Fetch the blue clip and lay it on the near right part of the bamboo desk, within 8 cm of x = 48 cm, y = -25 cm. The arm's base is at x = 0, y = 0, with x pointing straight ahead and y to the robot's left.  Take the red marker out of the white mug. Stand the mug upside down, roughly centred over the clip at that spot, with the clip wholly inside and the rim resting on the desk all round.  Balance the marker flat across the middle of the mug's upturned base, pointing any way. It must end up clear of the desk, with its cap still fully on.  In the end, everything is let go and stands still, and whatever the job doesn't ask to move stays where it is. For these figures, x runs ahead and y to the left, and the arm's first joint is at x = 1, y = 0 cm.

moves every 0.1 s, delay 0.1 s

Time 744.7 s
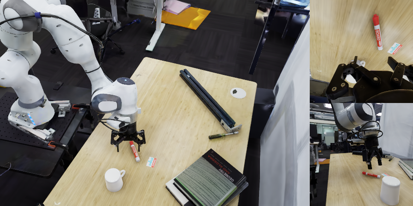C545 R470746420500597477600503509088e400596459

R508499518513484500500
R507498515510486500500
R506499512508489500500
R505499510507490501500
R505500508507492502500
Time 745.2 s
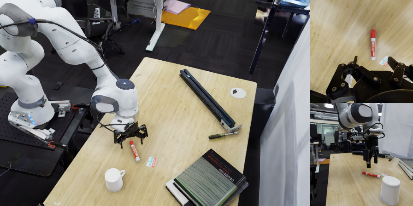C545 R473746427502600492596500527088e398596455

R506500506506493502500
R507500505506493502500
R508501505506493502500
R507502503505495501500
R507503500503497501500
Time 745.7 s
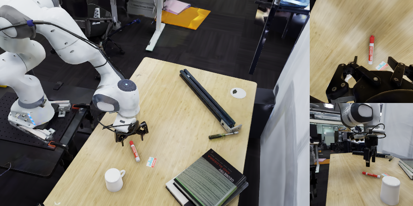C545 R473745430500600499593500536088e397595453

R506504498
R506504497
R506504497
R506504497
R505504497
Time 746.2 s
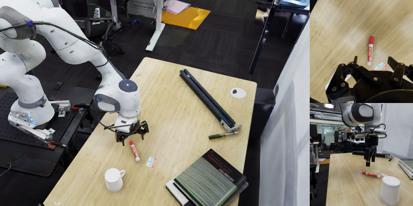C545 R474746430499600500593501537088e398596452

R503503498
R502502499
hold
hold
hold
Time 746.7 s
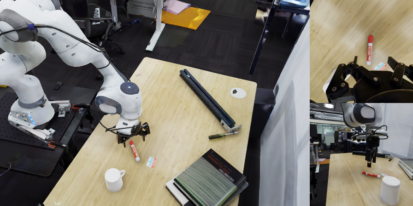C545 R475747430499600500593500537088e399597451

hold
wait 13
R498506500500500500460
R498514500500501500460
R498523500500501500460
R499530500500501499469
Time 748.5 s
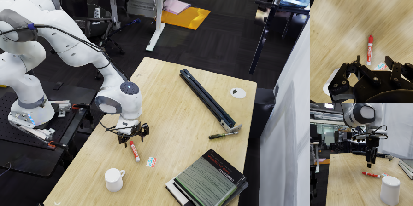C545 R474748430499600501593501537066e399598451

R502533500499501499479
R504532500499500498489
R505528499
R507524499
R508521498
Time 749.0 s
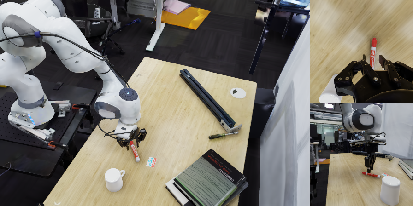C545 R472755430498600502593501537045e403601449

R509519498
R509518497
R509518497
R509518497
R509516497
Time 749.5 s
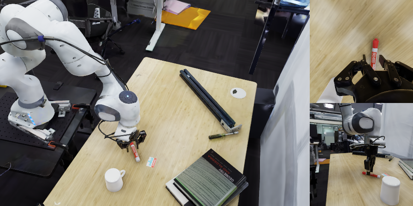C545 R472758430499600502593501537045e404603448

R510513498
R510511498
R509510498
R509510497
R508510497
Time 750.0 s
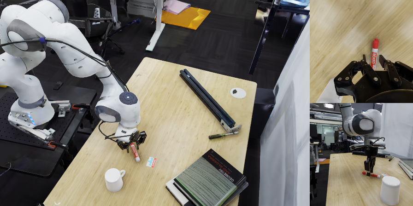C545 R472759430499600501593500537045e406604447

R507509498
R505507499
R503504500
hold
hold
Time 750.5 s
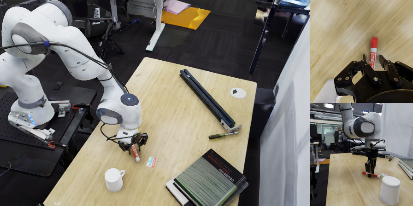C545 R474762430500600500593500536045e407606447

R499498499
R499498500
R499498500
R499498500
R499498500
R499498500
R499498500
R499498500
R499498500
R499498500
R499498500
R498498500
R498499501
R498499501
R497500501
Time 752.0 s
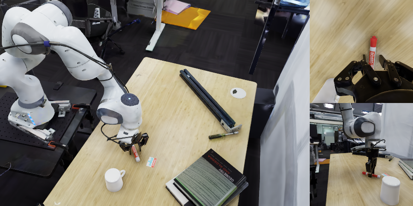C545 R475762429500600500593500536045e407606447

R497500501
R497500501500500501460
R498500501500500501460
R498499501500500501460
R499499500500500501469
R499499500500500500478
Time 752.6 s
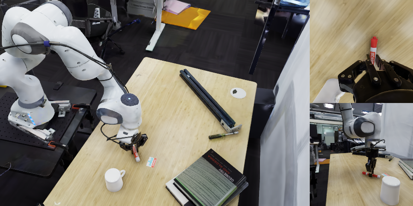C545 R474762430500600500593500536016e407605447

R500499500500500500484
R500500500500500500484
R500500500500500500484
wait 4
R500491500
R500482500
R497463494
R494447488
R488435477
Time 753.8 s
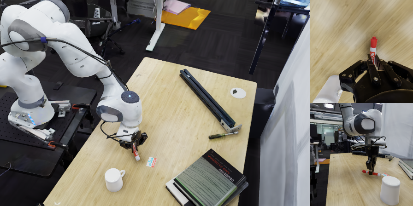C545 R474755428499600499593501536016e403601449

R483428468
R478435460
R475445455
R475466455
R477483457
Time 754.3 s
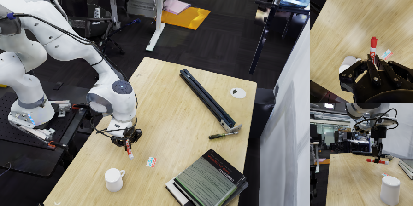C545 R467732412499600498594502535016e389591452

R480495459
R487502471503499499490
R489506470
R491508469
R493510466502499498490
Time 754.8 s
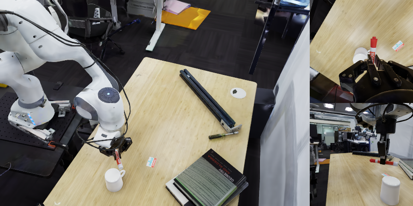C545 R458730399498600498593503536016e385590450

R495512466502499498490
R500516471502499498490
R504519476502499497490
R507520481502499497490
R509520483502499497490
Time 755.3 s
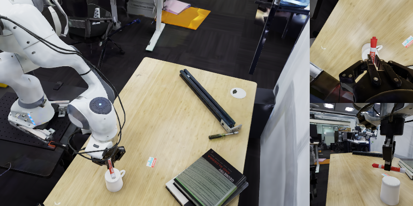C545 R453733391497600499593503535016e385591447

R510517484501499497490
R512516486501499497490
R512516488501499497490
R512517490501499497490
R512516490500499496490
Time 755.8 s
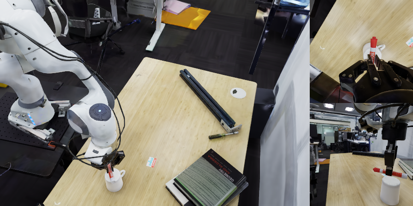C545 R453737390497600500594503535016e386593444

R511515490500499496490
R511513490500499497490
R510511491500499497490
R510509491500499497490
R510508491500499497490
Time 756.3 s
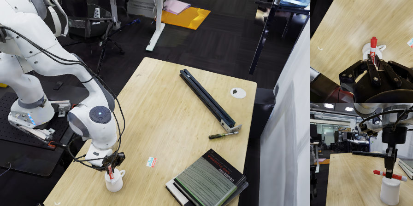C545 R453739390497600500594503535016e387594443

R510507491500499497490
R510507491500499497490
R509507492
R506506494
R504504497
